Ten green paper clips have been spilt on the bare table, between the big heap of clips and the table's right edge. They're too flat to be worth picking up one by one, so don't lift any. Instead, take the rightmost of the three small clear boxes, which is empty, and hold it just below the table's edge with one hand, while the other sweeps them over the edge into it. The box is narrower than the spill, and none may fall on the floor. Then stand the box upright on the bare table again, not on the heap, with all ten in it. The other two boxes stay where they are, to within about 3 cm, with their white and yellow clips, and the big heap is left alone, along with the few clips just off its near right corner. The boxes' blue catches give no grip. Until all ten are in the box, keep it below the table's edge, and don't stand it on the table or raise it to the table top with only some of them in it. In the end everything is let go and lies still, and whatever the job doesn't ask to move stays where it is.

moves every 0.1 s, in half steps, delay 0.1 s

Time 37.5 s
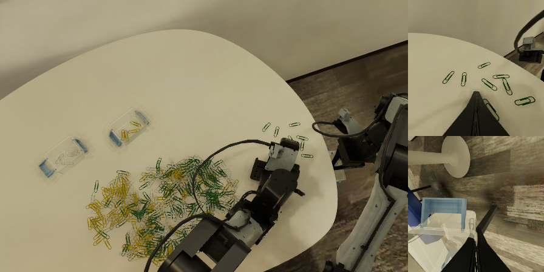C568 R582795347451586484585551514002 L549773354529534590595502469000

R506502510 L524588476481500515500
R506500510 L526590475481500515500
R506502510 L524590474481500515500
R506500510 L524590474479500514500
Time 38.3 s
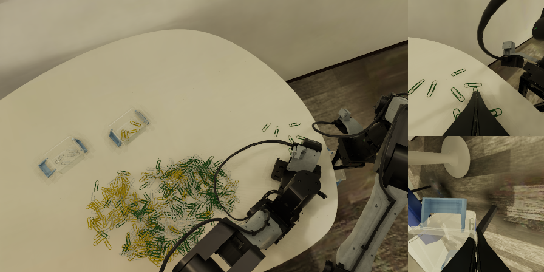C568 R582795347452586484585551514002 L561772353531533589594502467000

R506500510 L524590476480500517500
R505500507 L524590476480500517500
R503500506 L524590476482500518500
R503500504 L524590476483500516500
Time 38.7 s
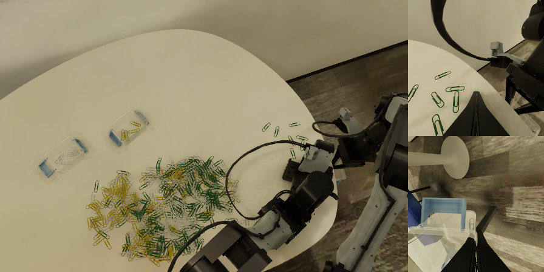C568 R583795348452586485585550515002 L567772352532533589594502465000

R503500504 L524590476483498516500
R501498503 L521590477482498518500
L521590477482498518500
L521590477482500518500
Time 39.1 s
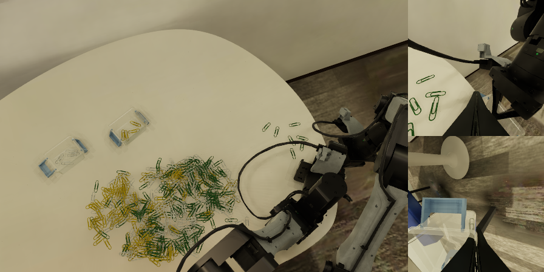C568 R583795348452587485585550515002 L575772351534533588593502464000

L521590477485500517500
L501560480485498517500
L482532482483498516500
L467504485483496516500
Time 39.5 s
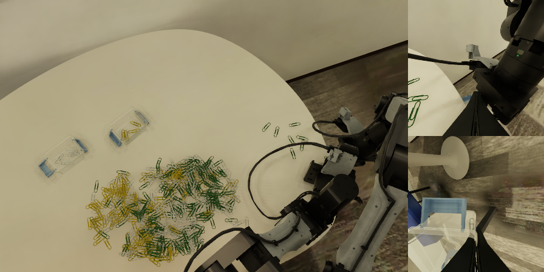C568 R583795348452587486585550515002 L580773350534534588593502463000

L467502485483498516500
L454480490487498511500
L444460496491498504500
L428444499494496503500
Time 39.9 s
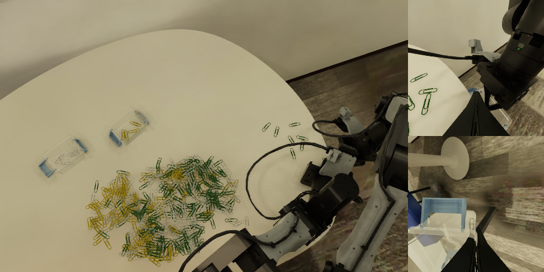C568 R583795348452587486585550515002 L578772348533540586592506462000

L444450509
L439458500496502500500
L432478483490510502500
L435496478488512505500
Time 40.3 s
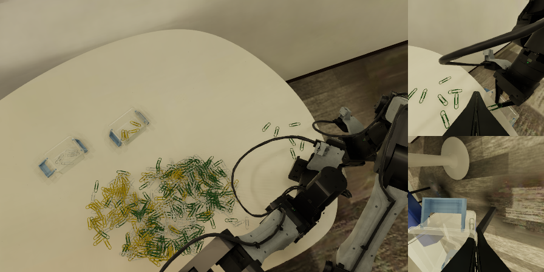C568 R583795348452587486585550515002 L568763347533542585592505462000

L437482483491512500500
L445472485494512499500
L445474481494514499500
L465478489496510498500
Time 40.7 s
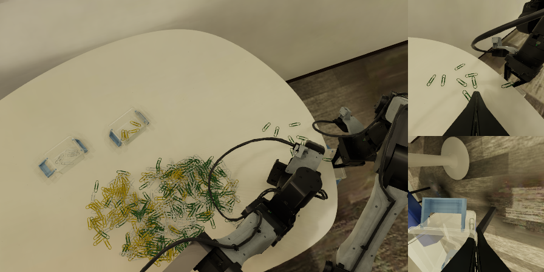C568 R583795348452587486585550515002 L557762344536548580590504457000

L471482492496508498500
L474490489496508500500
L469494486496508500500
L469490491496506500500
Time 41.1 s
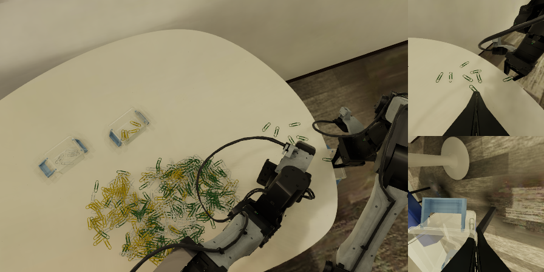C568 R583795348452587486585550515002 L552760342540549577588502453000

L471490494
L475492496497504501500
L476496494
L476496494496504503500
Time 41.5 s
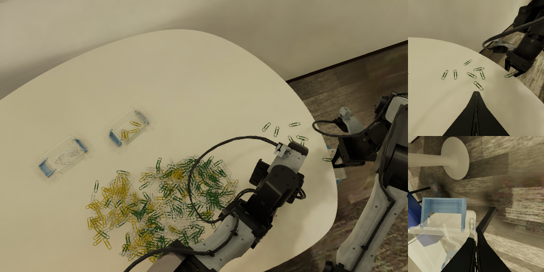C568 R583795348452587486585550515002 L549758341542549576587502451000

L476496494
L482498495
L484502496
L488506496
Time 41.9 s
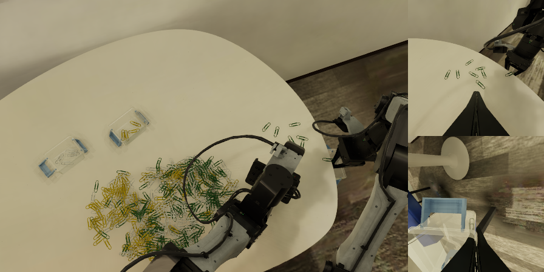C568 R583795348452587486585550515002 L547756340543549575586501449000

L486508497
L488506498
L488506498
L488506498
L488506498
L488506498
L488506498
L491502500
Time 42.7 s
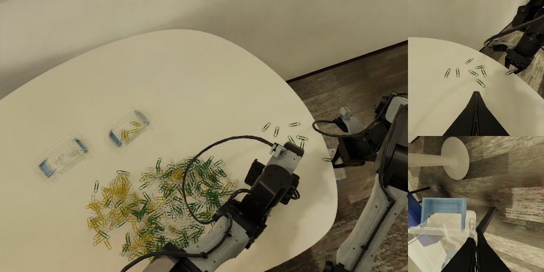C568 R583795348452587486585550515002 L546757340543550575586502449000

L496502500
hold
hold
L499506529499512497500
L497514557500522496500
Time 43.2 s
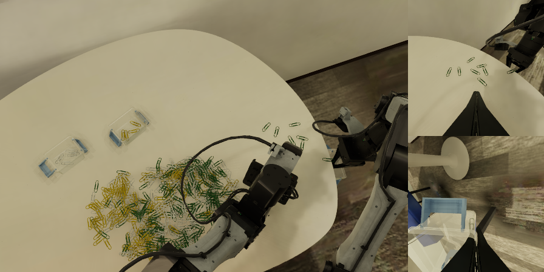C568 R583795348452587486585550515002 L546757340543551574586502449000

L500516574500526496500
L511526584503532495500
L521536576500538496500
L525538565500540496500
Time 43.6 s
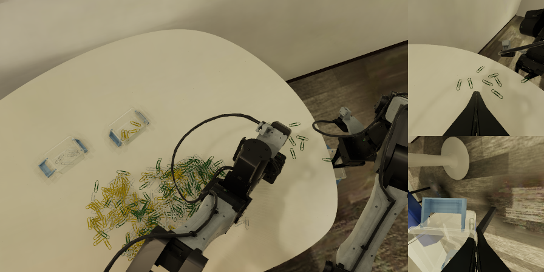C568 R583795348452587486585550515002 L542757352551549571581500442000

L524538566500540496500
L521538569498542495500
L522540563497540496500
L515546562495540497500
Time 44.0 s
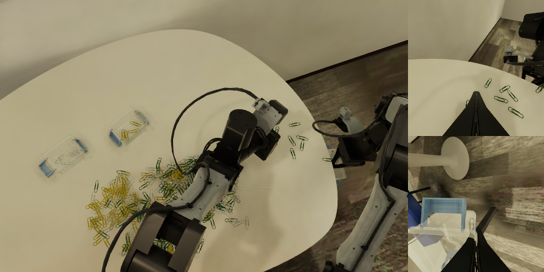C568 R583795348452587486585550515002 L543759366564545563571499429000

L514554559495542497500
L515554553495540497500
L512584524491530500500
L512610495487520503500
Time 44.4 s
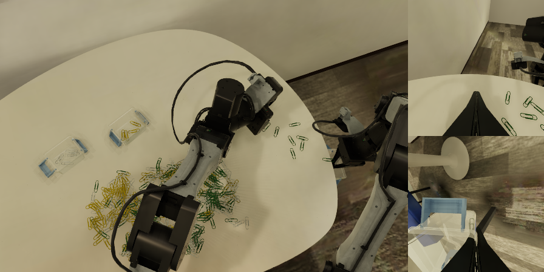C568 R583795348452587486585550515002 L544760379574541553559499419000

L515620481487514503500
L515618483490510502500
L518608487496508500500
L519598490499508497500
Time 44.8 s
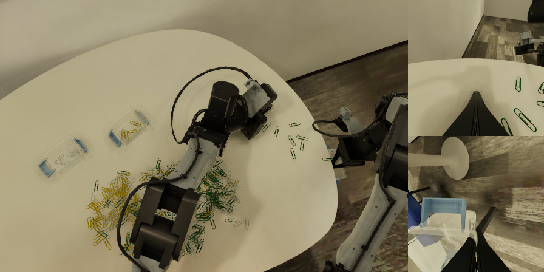C568 R583795348452587486585550515002 L543772379576545548555496417000

L527590482496508500500
L533588472492510503500
L539588459486512506500
L547588452483514507500
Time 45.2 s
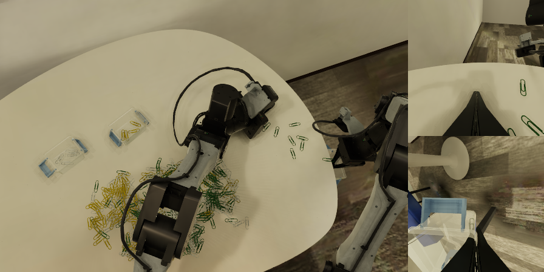C568 R583795348452587486585550515002 L545773380578539549553500415000

L553588446481516506500
L554588443481516506500
L553588442480516508500
L551588441480516508500
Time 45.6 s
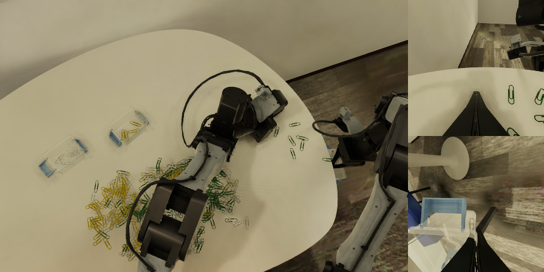C568 R583795348452587486585550515002 L551773377580538546549501413000

L548588442480518508500
L548588442480518508500
L546588441480518508500
L546588438480516508500
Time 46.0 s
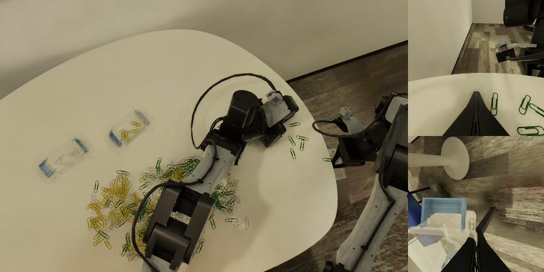C568 R583795348452587486585550515002 L557773373583538541544502410000

L546588436480516508500
L546588436480518508500
L545590435480518508500
L543588434479518510500
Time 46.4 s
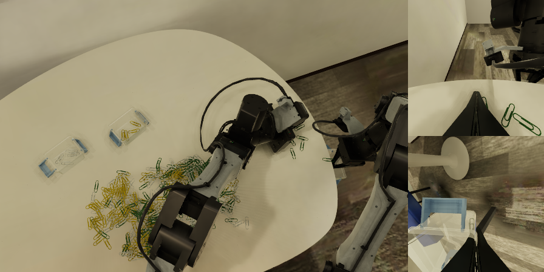C568 R583795348452587486585550515002 L563773369585538537539502408000

L543588434479516510500
L543588434479516510500
L542588432479518510500
L542588432481518510500
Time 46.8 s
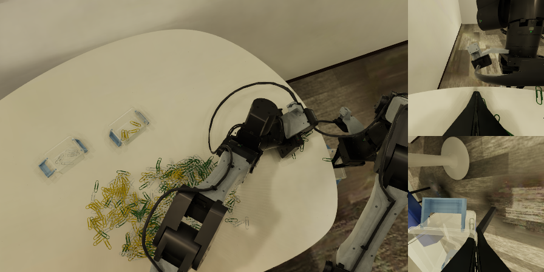C568 R583795348452587486585550515002 L568773364587538532534501406000

L539588433481518510500
L538588432481518510500
L538588430481518510500
L537588429481516510500
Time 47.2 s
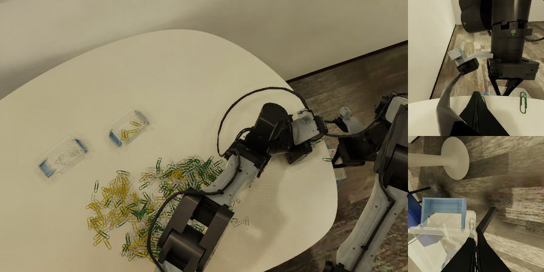C568 R583795348452587486585550515002 L572773360588538527529502404000

L536588431481514510500
L533588432481510510500
L515542449481508510500
L496496469481504510500
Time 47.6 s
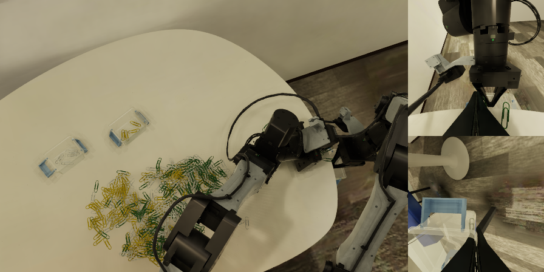C568 R583795348452587486585550515002 L579773354590538522523502403000

L464466495478502511500
L444436516482502509500
L439434505490488506500
L438440490496472503500
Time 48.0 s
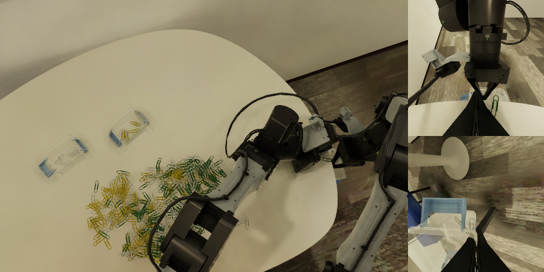C568 R583795348452587486585550515002 L574770353587545519523495403000

L447458464498460504500
L464468461504452502500
L470470471506448501500
L466468478507444499500
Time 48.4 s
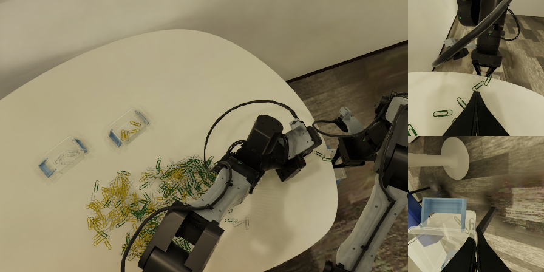C568 R583795348452587486585550515002 L563765346580550532540494409000

L460462486508440497500
L455458488510438498500
L458458490510440498500
L462464491508446497500
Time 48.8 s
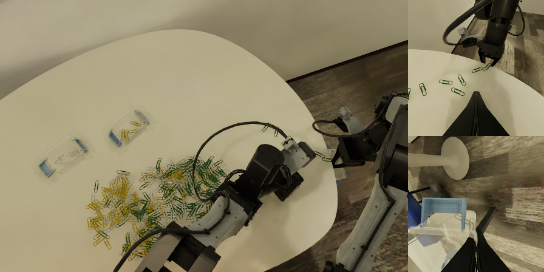C568 R583795348452587486585550515002 L556763339567553551562498421000

L466470496506454497500
L476480503505466496500
L480486503505470496500
L484488501504474497500
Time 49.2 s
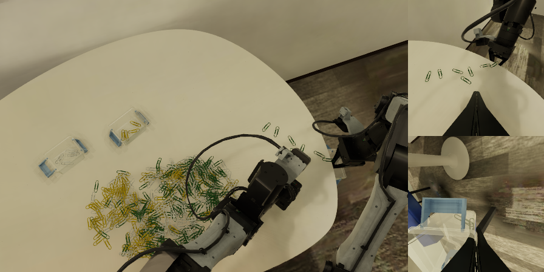C568 R583795348452587486585550515002 L551760336556553564575500434000

L485486494504476497500
L488482494505478496500
L488484494504478497500
L488488494502478496500
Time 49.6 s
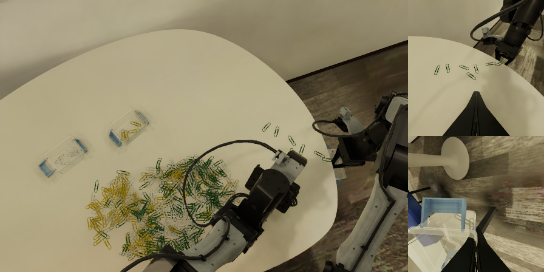C568 R583795348452587486585550515002 L548759335550552569581502441000

L489490494502480496500
L491494495502484496500
L495496497501488498500
L498496499501492498500
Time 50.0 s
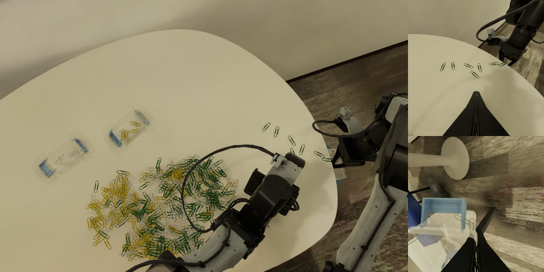C568 R583795348452587486585550515002 L547758334545552573584502446000

L500496500501494498500
L503496499500494496500
L503496499
L503496499
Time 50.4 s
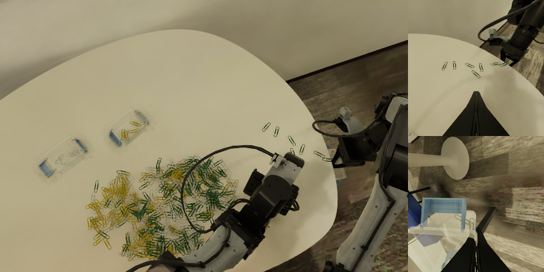C568 R583795348452587486585550515002 L546758334544552573585502447000

L503496499
L503496499
L503496499
L503498499
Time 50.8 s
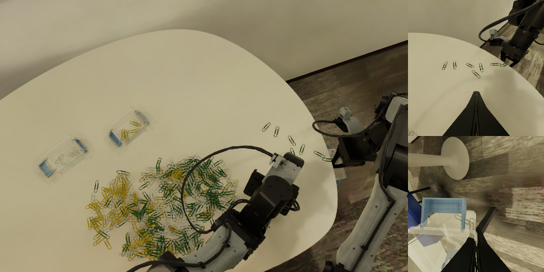C568 R583795348452587486585550515002 L546758334544552574586501448000

hold
hold
hold
L506510528504500500500
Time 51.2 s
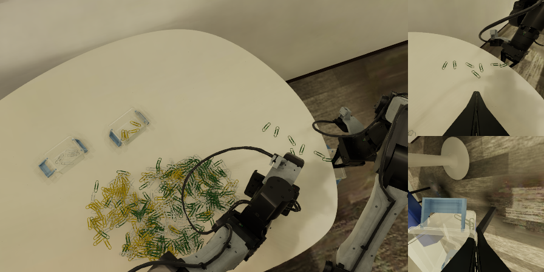C568 R583795348452587486585550515002 L546758334543551574586501450000

L510522555507498499500
L514532577510498498500
L516546591510498498500
L512550594509498500500
